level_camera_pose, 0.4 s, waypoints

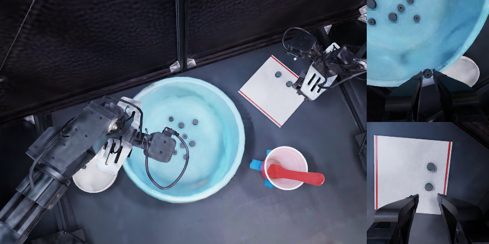R 314 699 257, -19 97 14, 62 1 79, 29. L -127 619 78, 0 100 -5, -29 -5 -96, 13. Camera 751, 0 98 20, 100 0 0
R579675314481597514562501579029 L468655270500600495471495404013

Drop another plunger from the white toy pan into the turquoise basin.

R577682315481597514562501578030 L480670274500600499486498401000
